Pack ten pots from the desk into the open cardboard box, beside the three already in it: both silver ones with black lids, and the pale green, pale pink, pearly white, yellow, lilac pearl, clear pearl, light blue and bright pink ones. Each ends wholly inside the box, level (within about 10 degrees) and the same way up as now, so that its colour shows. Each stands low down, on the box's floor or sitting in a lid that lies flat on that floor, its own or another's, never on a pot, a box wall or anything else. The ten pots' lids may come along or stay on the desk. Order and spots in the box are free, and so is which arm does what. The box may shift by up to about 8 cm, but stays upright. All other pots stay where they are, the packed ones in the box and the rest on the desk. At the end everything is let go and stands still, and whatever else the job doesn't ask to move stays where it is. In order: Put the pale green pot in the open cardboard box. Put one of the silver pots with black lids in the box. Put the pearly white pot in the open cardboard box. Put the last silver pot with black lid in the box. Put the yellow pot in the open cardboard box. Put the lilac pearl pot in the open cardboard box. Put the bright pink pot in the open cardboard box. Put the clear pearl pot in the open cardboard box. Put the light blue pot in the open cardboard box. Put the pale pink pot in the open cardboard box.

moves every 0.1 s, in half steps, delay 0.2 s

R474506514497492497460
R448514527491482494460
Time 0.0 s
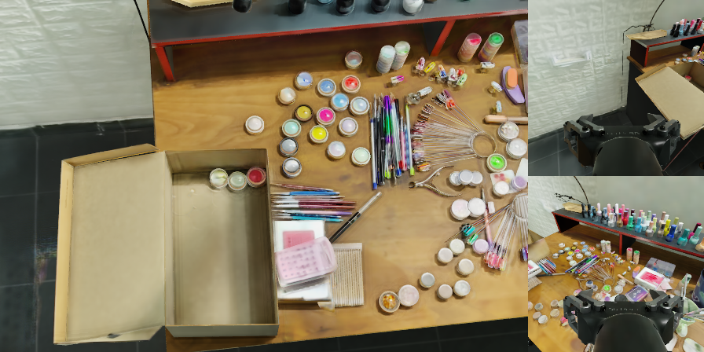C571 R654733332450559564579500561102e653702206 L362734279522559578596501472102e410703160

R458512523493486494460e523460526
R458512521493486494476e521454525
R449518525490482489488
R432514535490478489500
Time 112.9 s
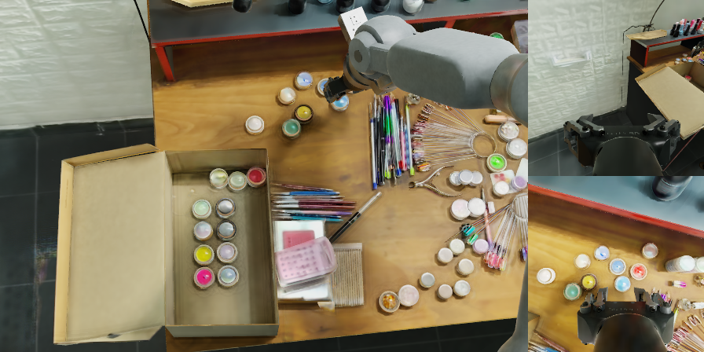C571 R540787392491597522593500537048e589653323 L362734279522559578596501472102e410703160

R499512506502504500500e516522504
R501512506e518524504
R499512504
R501510504500504502500
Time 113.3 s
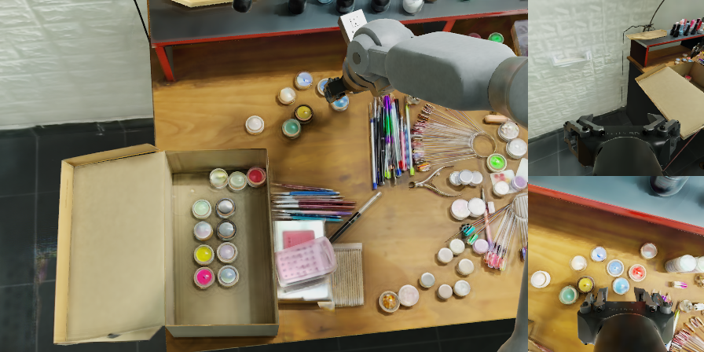C571 R540789392492597523594500535048e590655324 L362734279522559578596501472102e410703160

R501506504
R499502504
hold
hold
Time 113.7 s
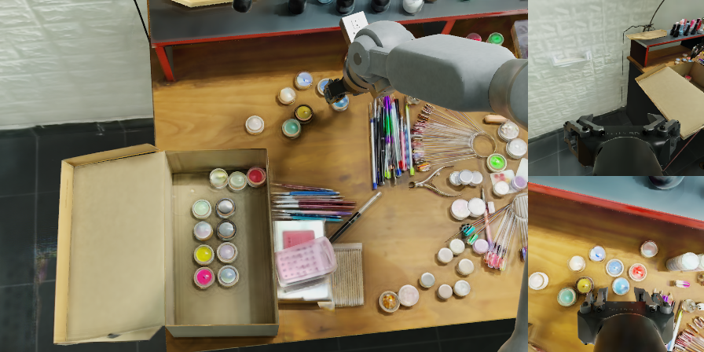C571 R540790393492597523594500534048e590657324 L362734279522559578596501472102e410703160

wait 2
R500512502
R499520504
R500522500
R500516502
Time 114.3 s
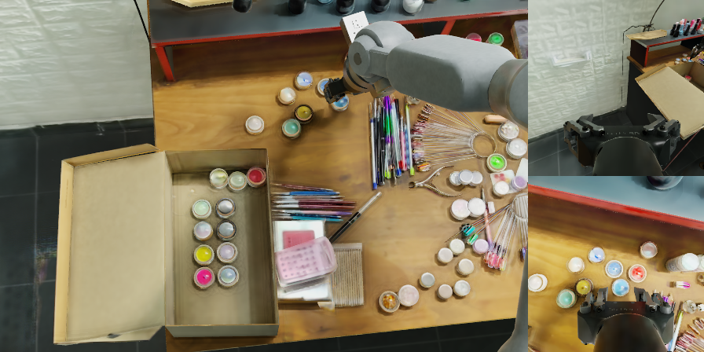C571 R540792393491597523594501533048e590658325 L362734279522559578596501472102e410703160

R500514502
R500514502e510520502
R500512500e512520503
R500512498
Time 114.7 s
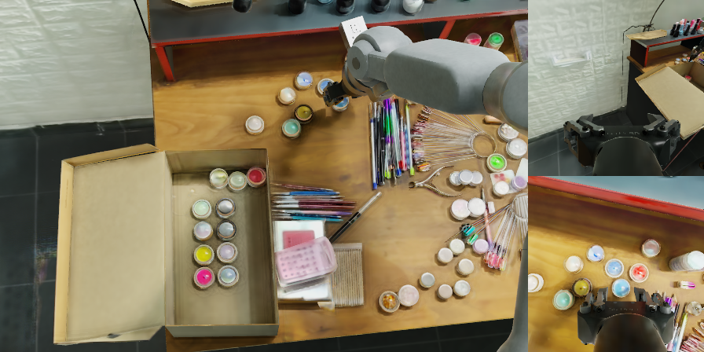C571 R540795394491597523594500533048e590661325 L362734279522559578596501472102e410703160

R500512498
R502508500
hold
hold
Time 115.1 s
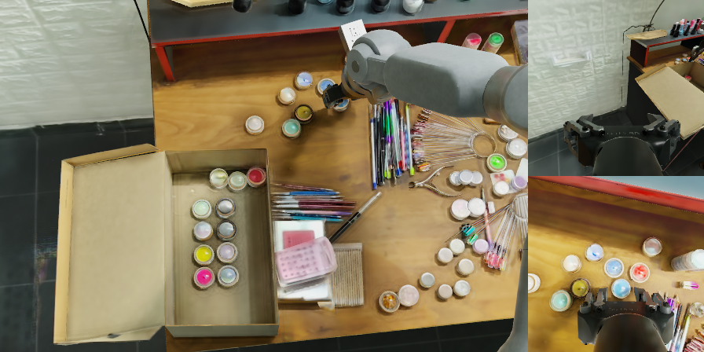C571 R540797393491597523594501533048e591663326 L362734279522559578596501472102e410703160

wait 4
R500500500500498498494
R500500500500500498494
R500500498500500500488
R502500499500500500488
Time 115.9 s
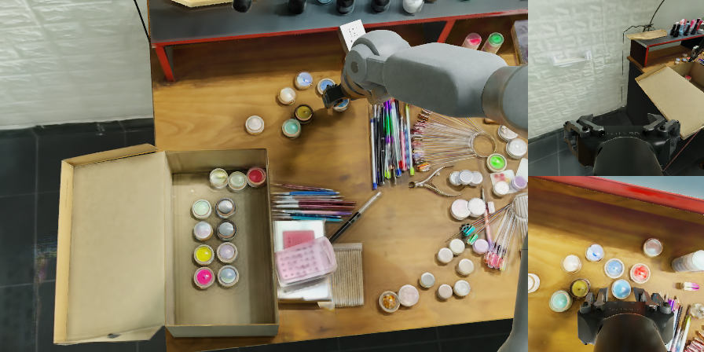C571 R540797394492597523594500534044e591664326 L362734279522559578596501472102e410703160

R502500500500500500488
R502500500500500500488
R502500500500500500488
R500500500500500500494
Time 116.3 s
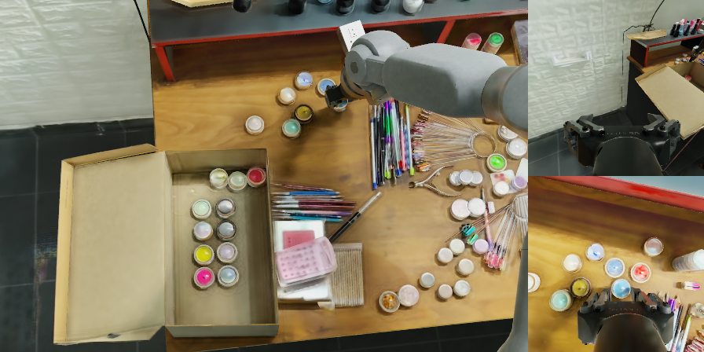C571 R540798393491597523594500534035e591664326 L362734279522559578596501472102e410703160

R500500500500500500494
R500476500500500500494
R500450500500500500504
R491424488500488500500
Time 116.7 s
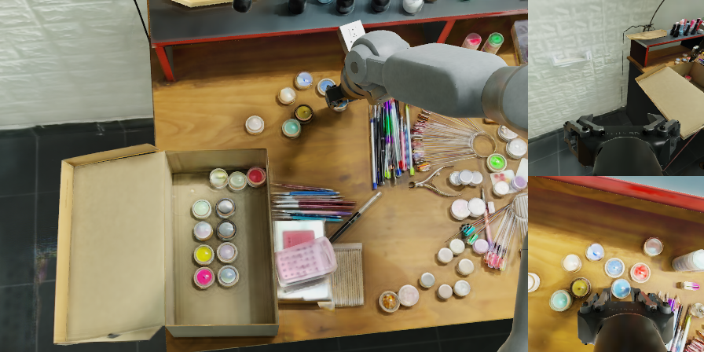C571 R540795393492597523594500534035e592660325 L362734279522559578596501472102e410703160

R480412471500474500500
R468420451500466502500
R464432442500464502500
R464450434498466500500e488432474
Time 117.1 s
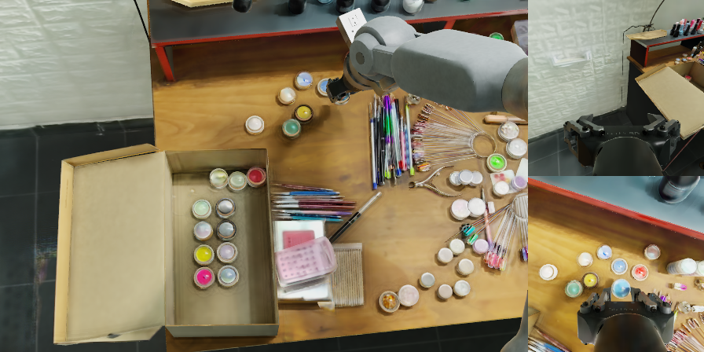C571 R537781389488597522588500548035e594651322 L362734279522559578596501472102e410703160

R464458436500466500500e475432476
R478474462502476499500
R482482465500480500500
R478484462500478500500e477464484
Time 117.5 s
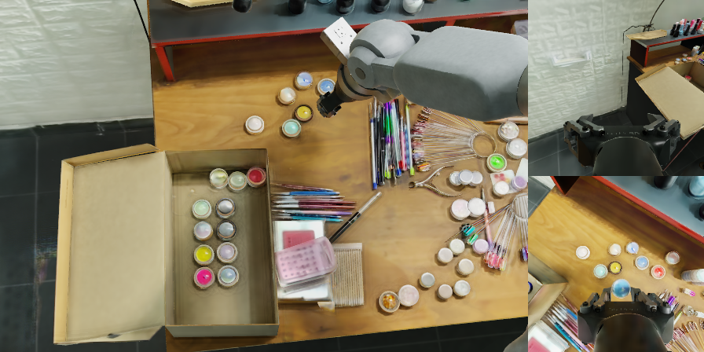C571 R531772377484597518574500567035e592639317 L362734279522559578596501472102e410703160

R476482462500478502500e469460482
R489488479500486498500
R494492482500490498500
R488492481500488500500
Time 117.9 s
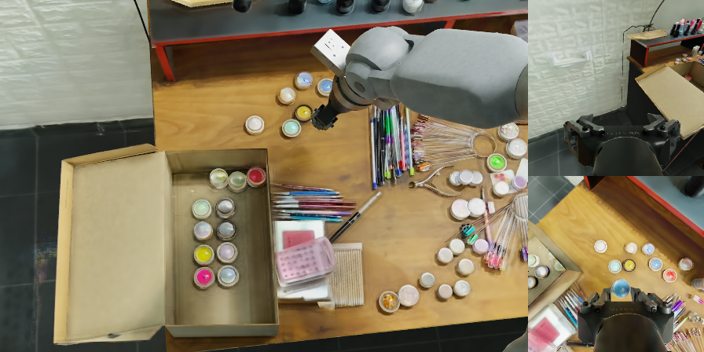C571 R528770371481597516566500575035e589634314 L362734279522559578596501472102e410703160

R486492480500488502500e482480490
R487492485500490502500e478480491
R495494488500492498500
R494496490502494500500
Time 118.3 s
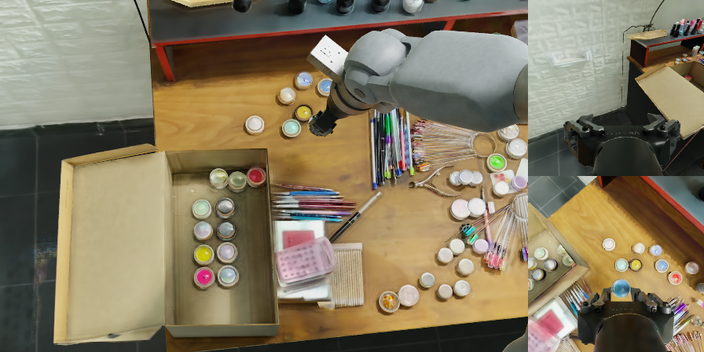C571 R526768367480597514560501580035e588632313 L362734279522559578596501472102e410703160

R490496489502494500500
R490496489500494500500
R490494489500494500500
R491496494
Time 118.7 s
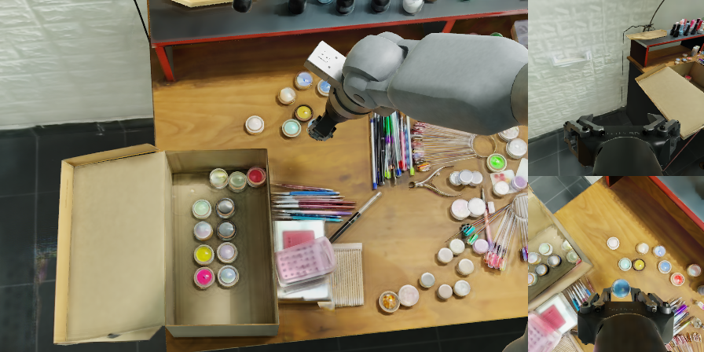C571 R525768365480597514556500583035e586630312 L362734279522559578596501472102e410703160

R495498497
R496500499
R496500499
R496500499
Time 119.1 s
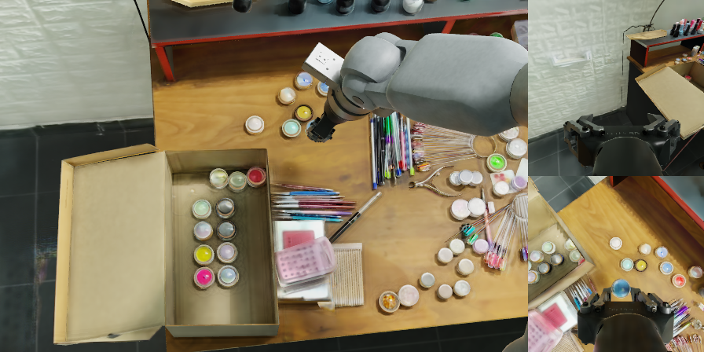C571 R524767365480597513555500583035e586630312 L362734279522559578596501472102e410703160

R496498499
R496498499
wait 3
R488494481500486500500
R479488460500474500500
R468486445500468502500
R467486441500464502500
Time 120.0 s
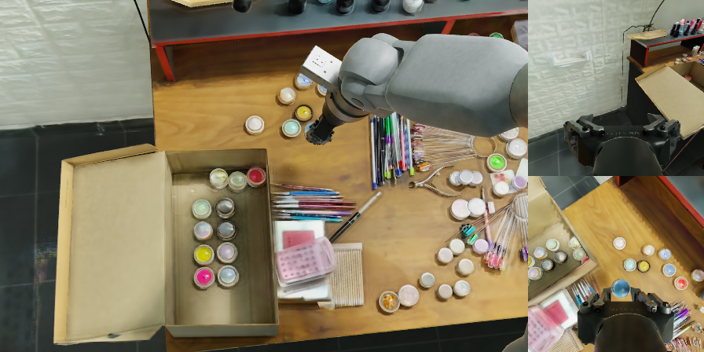C571 R522766361479597512547500588035e586628311 L362734279522559578596501472102e410703160

R467488439500462500500
R467488441500464500500
R467490439500464500500
R467490439500462500500
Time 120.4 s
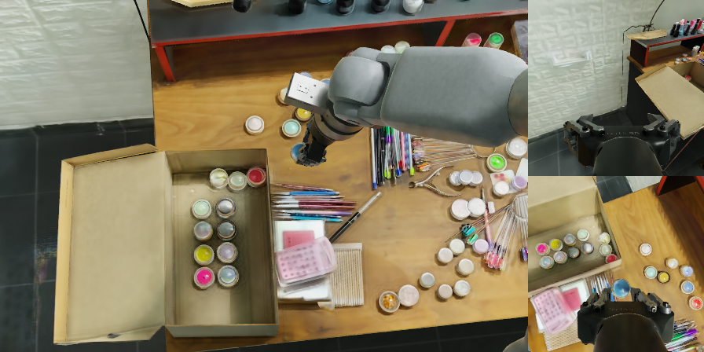C571 R515763348476597505519500598035e584625309 L362734279522559578596501472102e410703160

R467492439498462501500e500500500
R467494441500462502500e505506505
R465496438500464502500
R464498434498464501500
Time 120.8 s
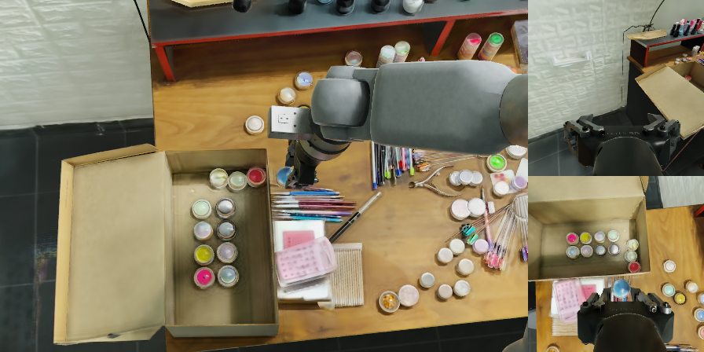C571 R509762338476597499494499600035e582624308 L362734279522559578596501472102e410703160

R466500434498462500500e493512511
R466500436500462500500e499518514
R465504432498464501500
R465506432498464500500
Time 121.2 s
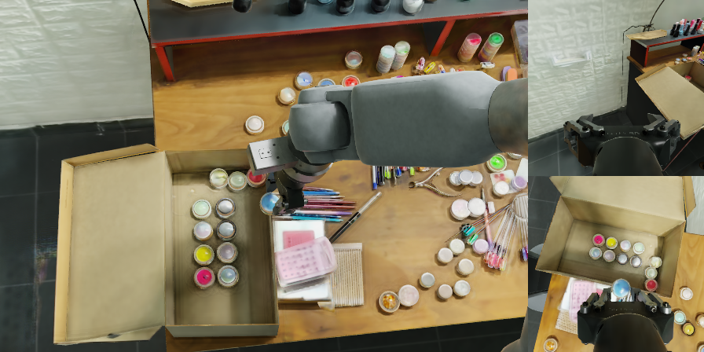C571 R502762323477597492464500593035e579625309 L362734279522559578596501472102e410703160

R478504456498478500500e498520516
R478508456500478500500e505530522
R474512447498472501500
R478510452498478500500
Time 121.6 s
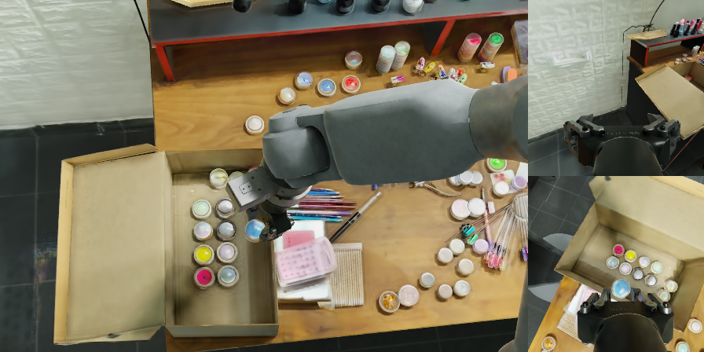C571 R496763313479597487446500584035e576628311 L362734279522559578596501472102e410703160

R478516456500480500500
R472524446500472500500e481542526
R475522449498476500500e493550531
R478530454496482501500
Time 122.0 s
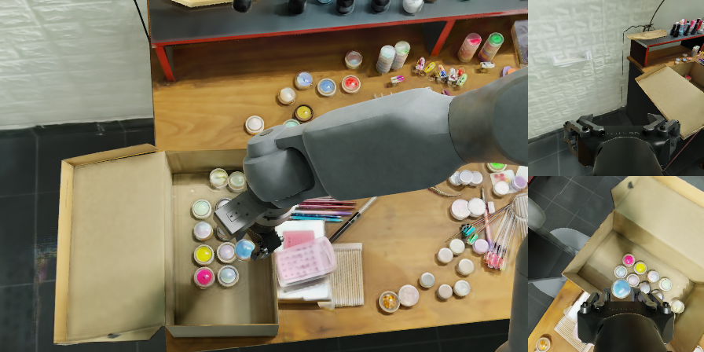C571 R492766305482597485433499574035e572632314 L362734279522559578596501472102e410703160

R477542460500476500500
R476548453498474500500e467558527
R482556465498482500500e484576533
R488566474498490501500
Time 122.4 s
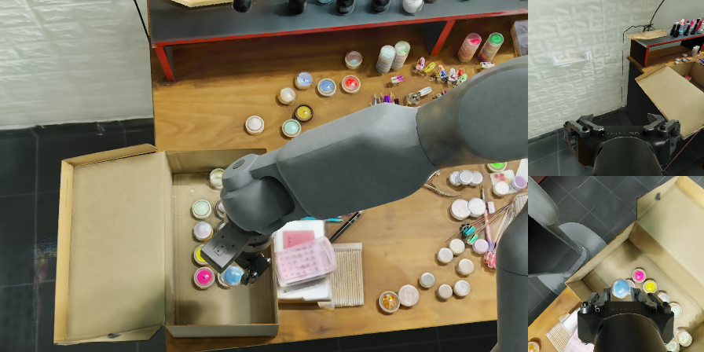C571 R488773296485597481421500561035e567641319 L362734279522559578596501472102e410703160

R490566479498492500500
R495546486e495560519
R497540495e511564521
R499538498
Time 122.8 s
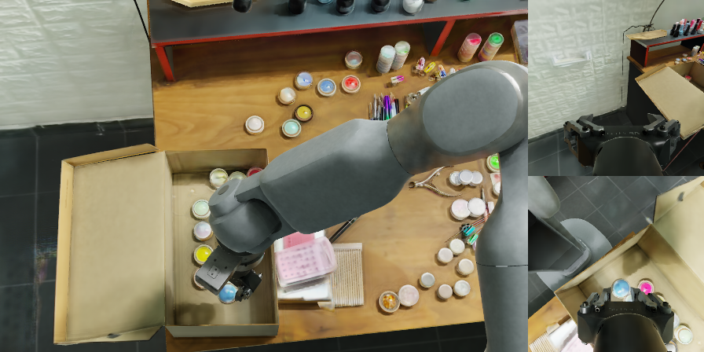C571 R486784292487597480417500556035e563653323 L362734279522559578596501472102e410703160

R500536498
R501532502e510544511
R502526500e516546512
R501520496
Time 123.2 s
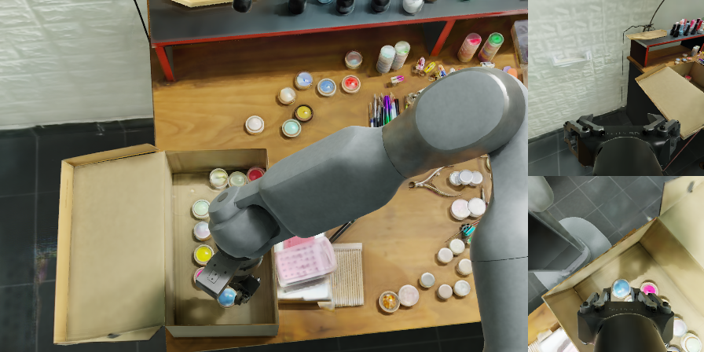C571 R485791293487597480417500556035e564662326 L362734279522559578596501472102e410703160

R500514500
R501514502
R503516503e511528505
R502516500e513532505
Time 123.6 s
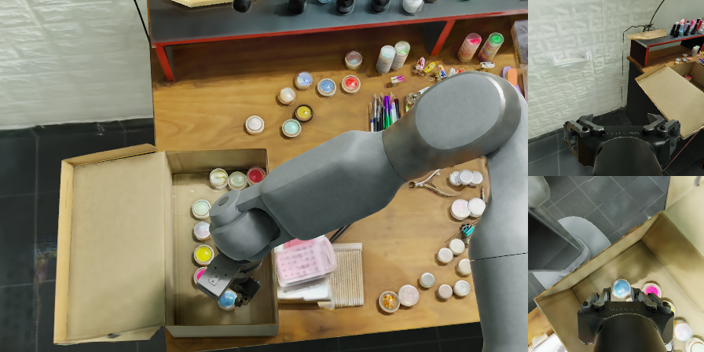C571 R485794292486597480417500556035e565669327 L362734279522559578596501472102e410703160

R500514498
R502508500
R501504502
R501502502
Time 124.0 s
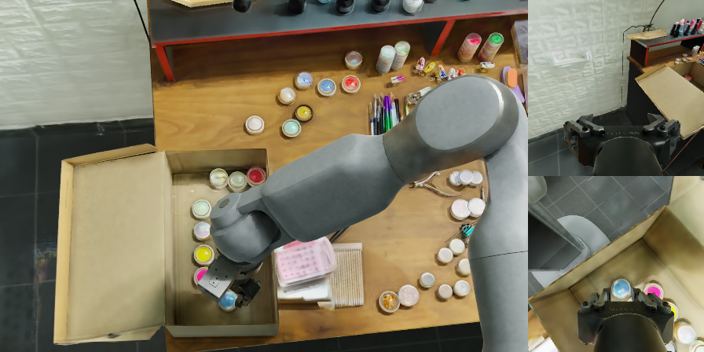C571 R485796292486597479417501556035e566672328 L362734279522559578596501472102e410703160

R501502502
R503502503
R503502503
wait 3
R500500500500498500515
R500498500500498500515
R500470498500500500511
R499444498
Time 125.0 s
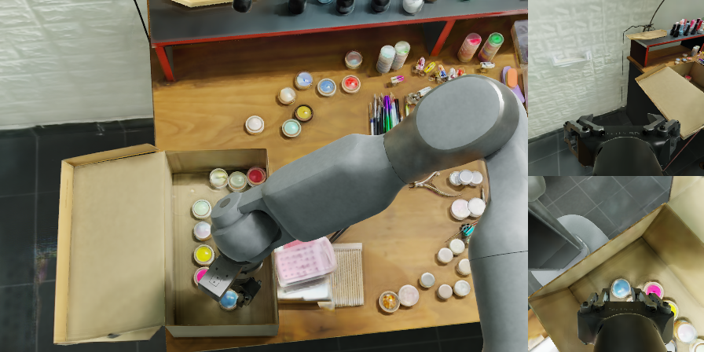C571 R485797292487597480418501557046e567670328 L362734279522559578596501472102e410703160

R498410508
R501392515e539440493
R504392544501506502500e554442490
R510402564499512504500
